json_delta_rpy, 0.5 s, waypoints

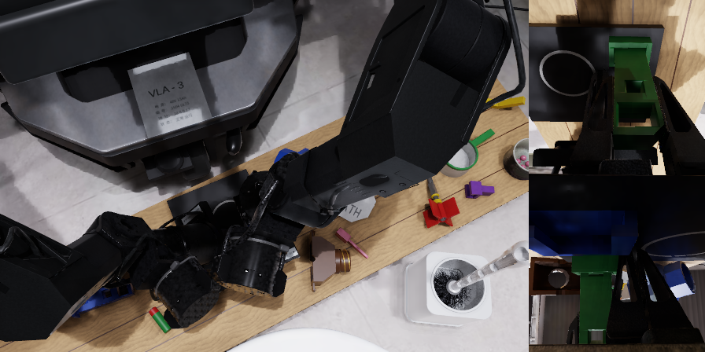R 245 27 163, -8 64 -76, -99 -13 0, 0. L 273 64 213, 0 1 -100, 100 7 0, 26. Camera 427 4 912, -33 12 -94, 34 94 0

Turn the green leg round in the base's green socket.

{"right": {"position": {"x": -0.2, "y": -0.1, "z": 0.0}}, "left": {"position": {"x": -0.1, "y": -2.2, "z": 21.7}, "rotation": {"roll": 0.2, "pitch": 0.2, "yaw": -0.4}, "grip": 0.00}}
